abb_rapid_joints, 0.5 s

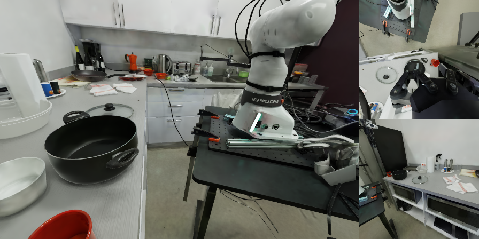R joints 16 -40 11 -140 16 100 5, 281 206 476, -8 15 -99, -27 95 17, 63. Camera 178 559 360, 17 -88 -45, -97 -23 7
MoveAbsJ [15.9,-39.9,10.9,-139.8,15.5,99.9,5.3], vmax, fine, tool0;
g_MoveTo 63.2;

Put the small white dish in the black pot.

MoveAbsJ [17.1,-26.5,16.6,-138.6,11.1,113.6,0.3], vmax, fine, tool0;
g_MoveTo 39.9;
